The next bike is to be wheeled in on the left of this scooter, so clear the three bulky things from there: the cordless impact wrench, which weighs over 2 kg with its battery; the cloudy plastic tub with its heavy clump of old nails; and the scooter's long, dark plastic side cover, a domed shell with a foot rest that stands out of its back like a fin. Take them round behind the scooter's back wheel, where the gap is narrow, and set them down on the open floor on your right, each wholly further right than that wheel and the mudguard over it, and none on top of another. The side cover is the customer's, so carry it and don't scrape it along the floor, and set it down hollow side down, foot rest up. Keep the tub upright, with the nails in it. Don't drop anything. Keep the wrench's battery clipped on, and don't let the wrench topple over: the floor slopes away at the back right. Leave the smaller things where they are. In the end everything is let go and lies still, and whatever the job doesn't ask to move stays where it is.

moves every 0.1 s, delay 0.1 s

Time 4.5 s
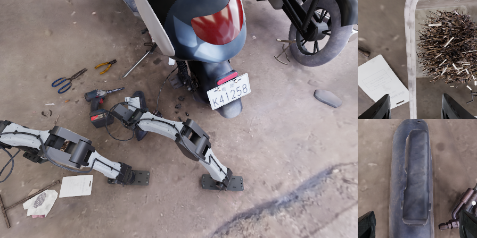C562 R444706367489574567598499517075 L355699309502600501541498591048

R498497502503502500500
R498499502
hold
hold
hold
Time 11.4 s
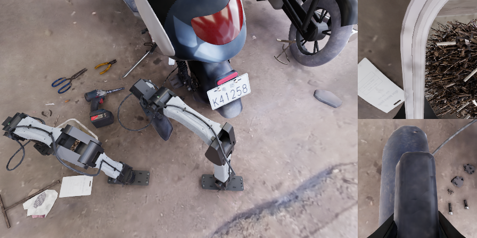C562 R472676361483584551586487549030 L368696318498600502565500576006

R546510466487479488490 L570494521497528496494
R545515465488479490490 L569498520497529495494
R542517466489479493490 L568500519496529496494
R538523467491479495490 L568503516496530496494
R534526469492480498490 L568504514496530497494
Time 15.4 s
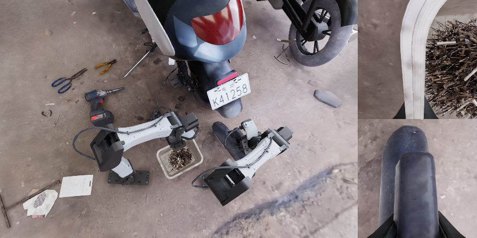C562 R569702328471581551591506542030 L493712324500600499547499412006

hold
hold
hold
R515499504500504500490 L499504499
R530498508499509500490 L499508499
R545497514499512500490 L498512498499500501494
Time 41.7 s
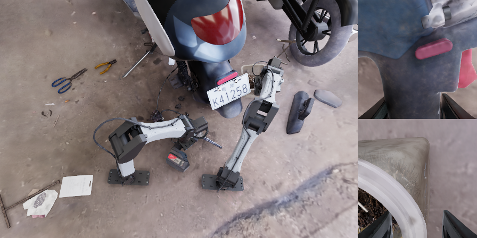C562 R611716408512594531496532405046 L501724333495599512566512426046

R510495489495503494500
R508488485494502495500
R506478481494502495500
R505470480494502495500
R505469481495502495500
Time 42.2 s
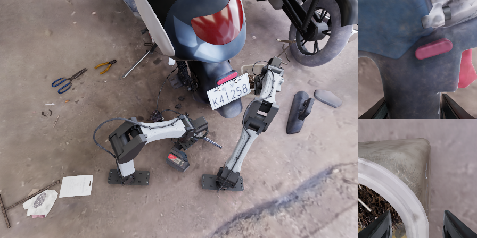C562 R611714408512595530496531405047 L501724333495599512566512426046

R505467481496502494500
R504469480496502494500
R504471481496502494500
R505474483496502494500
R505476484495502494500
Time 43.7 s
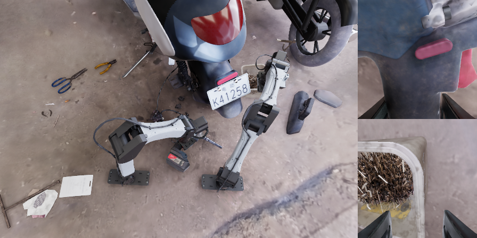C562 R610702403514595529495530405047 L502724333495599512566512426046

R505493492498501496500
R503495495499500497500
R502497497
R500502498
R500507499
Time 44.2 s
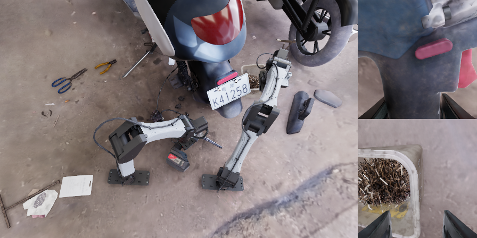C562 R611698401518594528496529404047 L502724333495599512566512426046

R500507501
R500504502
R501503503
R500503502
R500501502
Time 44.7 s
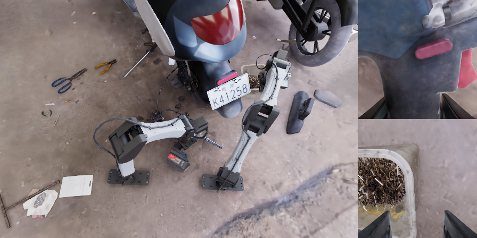C562 R611700401518595527496528404047 L502724333495599512566512426046

R500502502
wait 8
L500505500
L501509500501500499490
L501514500
L501518499500500498490
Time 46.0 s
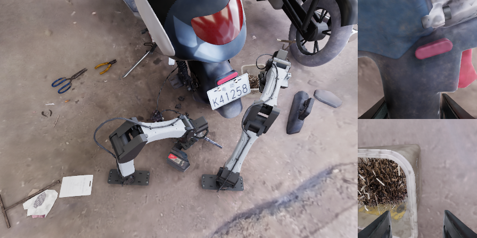C562 R611699401518595527496528404047 L503725334497599513567512426046

L495521495499500501490
L490521492497500503490
L487520489496500505490
L487515490496500504490
L487515490496500504490
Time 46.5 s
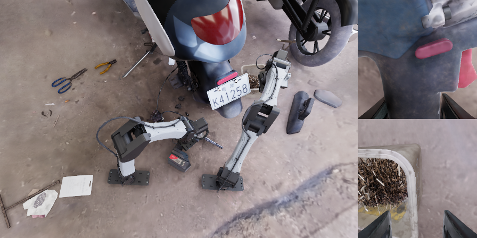C562 R611700401518595527496528404047 L503728334497599513567511426047

L485518489495500505490
L484520487495500506490
L484519488495500506490
L484519489495500506490
L484518489496500506490
L485516490496500506490
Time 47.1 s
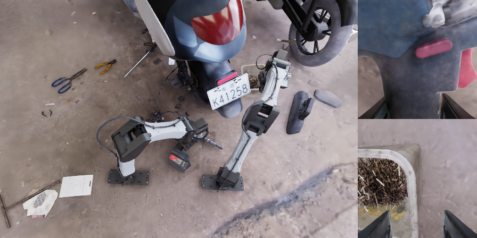C562 R611700401518595527496528404047 L503729333497599511567510426046

L486515491497500505490
L486515491497500505490
L486515491497500505490
L486515491497500505490
L486515491497500505490
L486514491497500505490
L486514492497500505490
L486513492497500506490
L486513493497500507490
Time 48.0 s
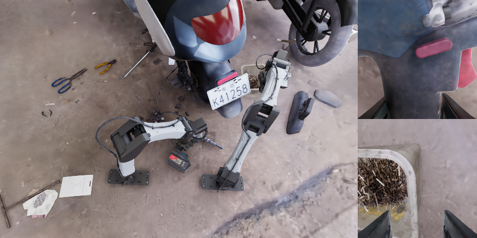C562 R611700401518595527496528404047 L503729333499599511567509426046

L486513493497500507490
L486512493497500507490
R497493489499500501500 L489507497499500505520
R494487480 L492501502501499504520
R489477462498500503500 L494501501501499503519
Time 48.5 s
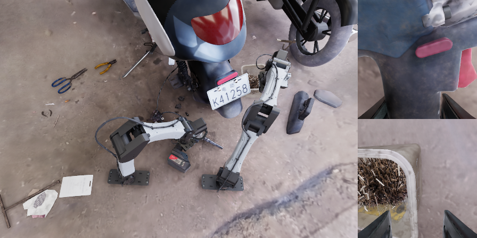C562 R610701400516595525495526404047 L503729334499599514567511427064

R485462449500500503500 L496500498
R483449442503499502500 L498501495497500501500
R481448439504498502500 L498501494496500501500
R478457440503497502500 L498490492495500501500
R476467441502496503500 L499479489495501501500
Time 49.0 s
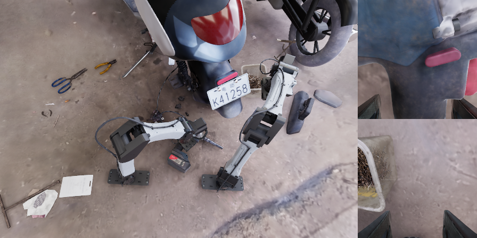C562 R604687379513596526493527404047 L503729335500599516567512427066

R474476444501496503500 L499465488495500500500
R474479447501495502500 L498457486495500501500
R473482452501495501500 L494456483494500502500
R472484455501495501500 L490459481493500504500
R470489458501494501500 L480462482493497505500
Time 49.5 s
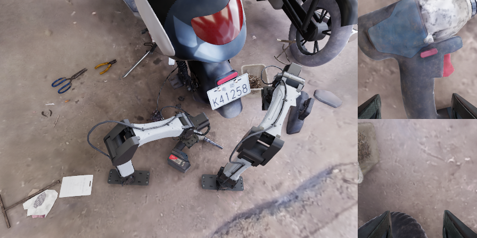C562 R595678360510596528495528404047 L506713335505598519568510427066

R468492459500494501500 L472462483494495504500
R465496460500493500506 L459461486496492502500
R462498462499493500506 L451459488497489500500
R458501462499491499507 L442461493499486498500
R455502463499490499500 L437467494500484498500
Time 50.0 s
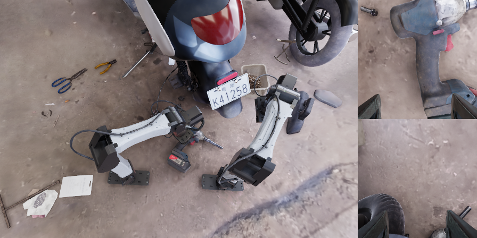C562 R582676346508595529501529404054 L496695335510597523575508434066

R455506463499490499505 L433475493500483499500
R457508464499491499500 L433479493500483499500
R460512467498492499505 L434481493500483499500
R463514469498492499500 L436482492501483498500
R465517473497492500505 L438483490502483498500
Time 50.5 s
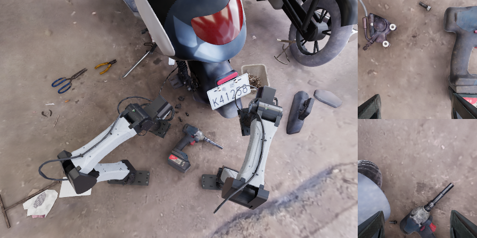C562 R563678335504595531516530406061 L470680338513592536590504457066

R465520476497492500500 L439484489503484497500
R464523481498491500505 L441484488503484497500
R464525485498490501500 L444484488503484497500
R463527490499490501505 L457487487502488497500
R462529495500490501500 L467488488502491496500
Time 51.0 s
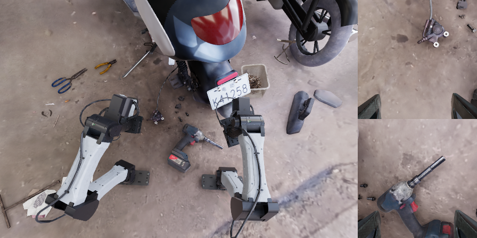C562 R546686328495596526533526409068 L443670337503584554600502491066

R460531498500490501500 L480488490502495496500
R461530500501491501500 L487490492502497496500
R463528503502492502500 L498495495500502496500
R464528504502493502500 L505498496498505496500
R465527506502493502500 L509500498497506497500
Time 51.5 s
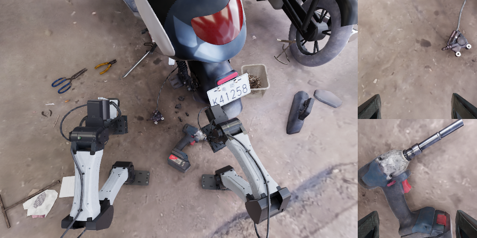C562 R529698326488597521549524416069 L434666335498580559600501503066

R465527506501493501500 L510500498497506497500
R465527507501493502500 L509501498497505497500
R464528507501492502500 L508501498497505497500
R464528506501492502500 L507501498497504497500
R463527505500491503500 L505502499497503498500
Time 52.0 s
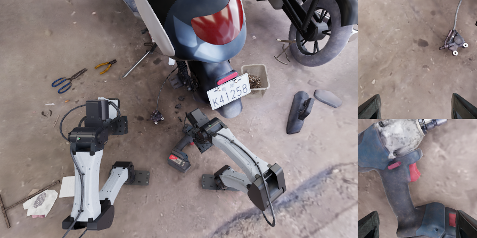C562 R515708328485598516559522422069 L435666335501581559600499499066

R468523504500493503500 L503502500498502499500
R474520502500494503500
R484513500501496503500
R492508498501498502500
R497505497
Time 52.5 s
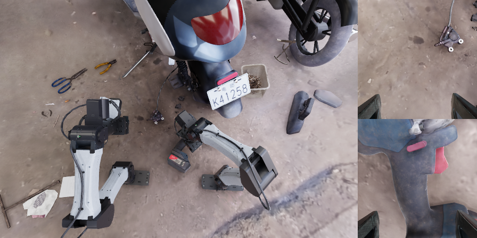C562 R506715330482597515564523427069 L436666335503582557600498497066

R499504495
R501505494
R501505494
R502504495
R501501498
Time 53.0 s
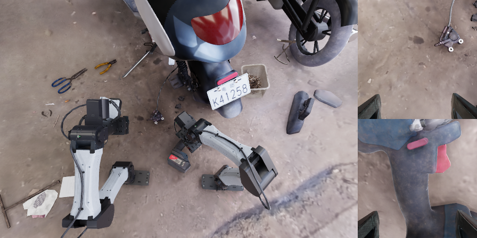C562 R505716329482597514565522427069 L436666335503582557600498497066

hold
R500498500
R500498500
hold
hold
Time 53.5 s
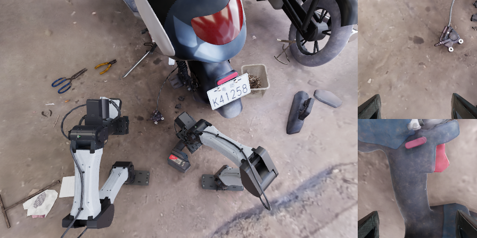C562 R505716329482597515564523427069 L436666335503582557600498497066

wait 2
R498508503
R496516507
R493524510
R492529512
R491529512
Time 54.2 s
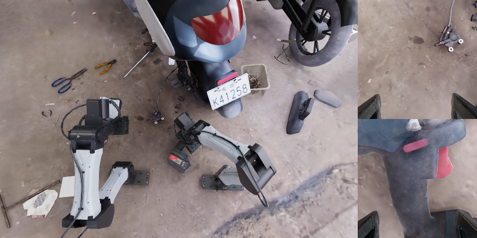C562 R505722330483598513565522427069 L436666335503582557600498497066

R491527512
R491525511
R491525510
R493517508
R495509507
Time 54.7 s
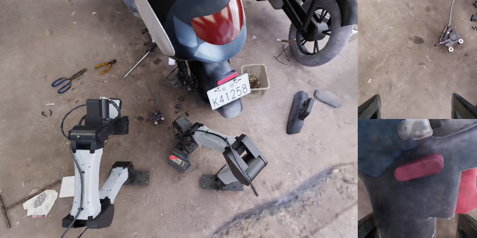C562 R503732332483598513565522427069 L436666335503582557600498497066

R496503506
R498502504
R500503502500499500460
R501503502499499499460
R501503501499499499460
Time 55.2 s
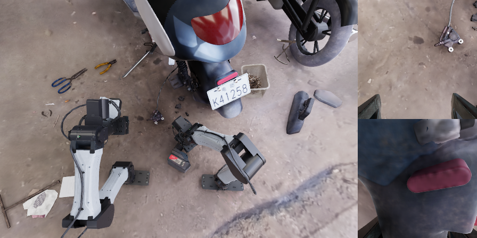C562 R502732333481597515564523427047 L436666335503582557600498497066

R500502502500499500460
R500502503500499500460
R499502502500499500460
R495496506502499502490
R490490511504499504490
R487484514505498506490
R483479517507498507490
R483473518508498508490
R483467518508499508490
R484461517508499507490
R485454516507499507490
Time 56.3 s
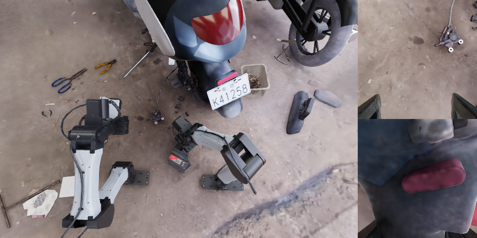C562 R502732333482597514565523427048 L436666335503582557600498497066

R486448515507499507490
R486442516508499507490
R484438519509499508490
R483436522511499509490
R480440525513500511490
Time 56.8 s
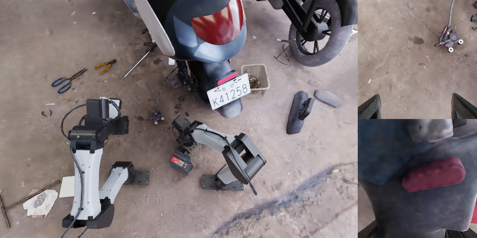C562 R505728329488599505566512426047 L436666335503582557600498497066

R480446526514500511490
R481452524514500511490
R481455524513500511490
R481455525514500511490
R481455525514500511490
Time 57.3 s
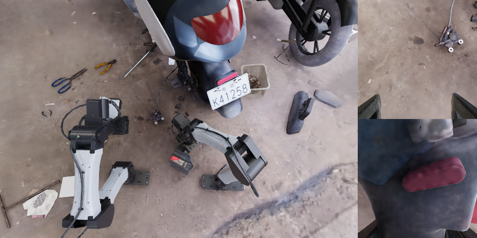C562 R505726329487599505566512426047 L436666335503582557600498497066

R480456526514500511490
R481462524513500510490
R485473521510500508490
R490485515507500504490
R494494510504500502490
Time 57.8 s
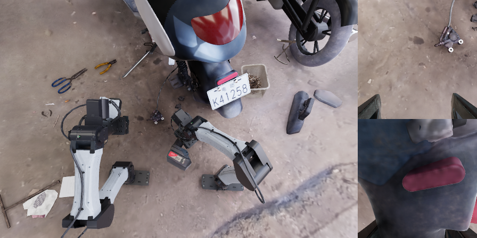C562 R501715334479597515565525428047 L436666335503582557600498497066

R496497507503500501490
R496498506
R495498506
R503498502501503500490
R510499498499507499490
R524502490498512497490
R536504482496516496490
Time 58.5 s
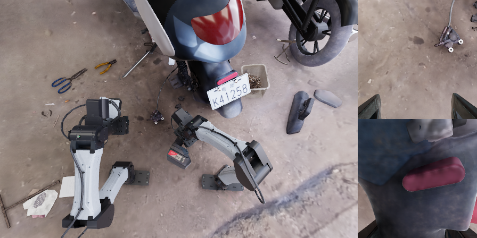C562 R502715335480597516563525426047 L436666335503582557600498497066

R534506481496514495490
R541513475494516494490
R545519471492517493490
R550520470493520494490
R553518469493522494490
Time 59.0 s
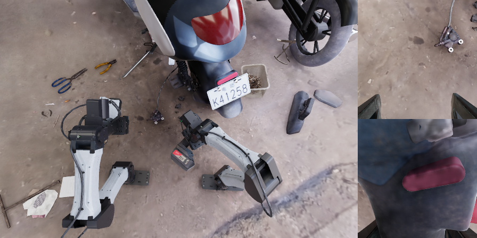C562 R513713330483596520547526416047 L436666335503582557600498497066

R554517471493523494490
R552517473493523494490
R552518477492523494490
R551518480491523494490
R550519486490523495490
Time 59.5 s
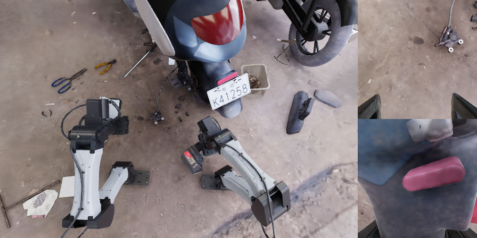C562 R531712325489596525519527406047 L436666335503582557600498497066

R547520490490522496490
R543520496490519497490
R538520499491515499490
R535519502491511500490
R532519506492507502490
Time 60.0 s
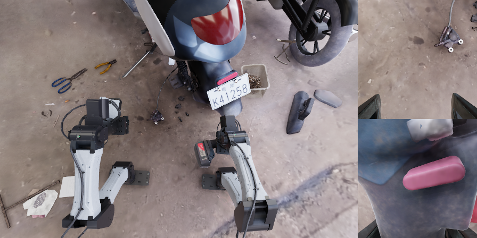C562 R551713326501597525487525404047 L436666335503582557600498497066

R530517510494503503490
R529514513497499504490
R528511517498493504490
R528508520500489504490
R526503525501482505490
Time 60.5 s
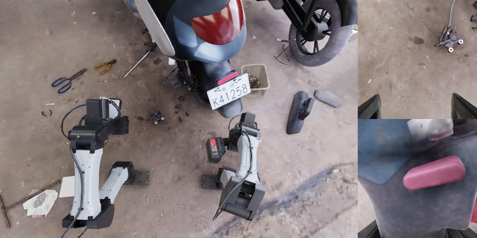C562 R566717330501598520480520404047 L436666335503582557600498497066

R524500528502477505490
R519498529502472505490
R514497529503470505490
R507497527502469506490
R503497524501470507490
